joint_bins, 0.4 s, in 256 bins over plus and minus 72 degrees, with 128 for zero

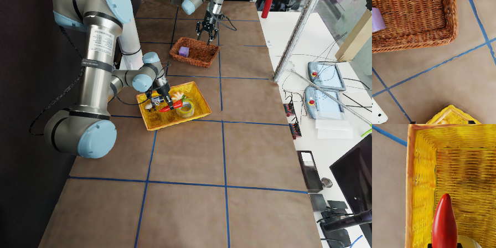R joints 18 -105 134 -80 86 230, 287 -398 124, 25 -11 -96, -43 88 -22, 30. L joints -44 -146 -92 -75 -139 -123, 461 6 277, -25 -23 -94, 87 -48 -11, 65. Camera 425 -1136 1004, -4 57 -82, 100 6 -1

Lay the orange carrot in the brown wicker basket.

133 157 118 121 133 106 0 128 128 128 128 128 128 191
